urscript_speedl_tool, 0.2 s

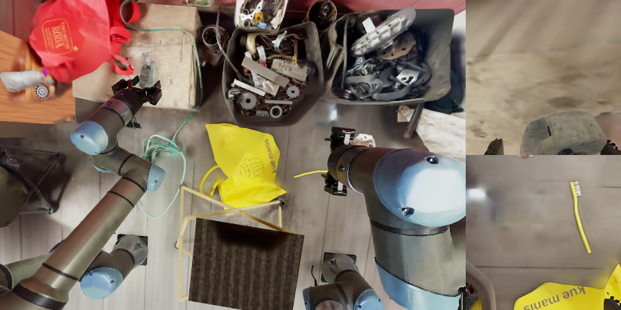R 224 515 -57, 10 99 -1, -8 0 -100, 87. L -318 706 187, 17 73 66, -97 0 25, 72. Camera 864, -3 99 -10, 100 3 0

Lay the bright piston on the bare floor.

speedl(in_tool([0.000, 0.000, 0.000, 0.00, 0.00, 0.00]), a=5) # right
rq_move(2) # right
speedl(in_tool([-0.016, -0.003, -0.045, 0.00, 0.00, 0.00]), a=5) # left
rq_move(44) # left
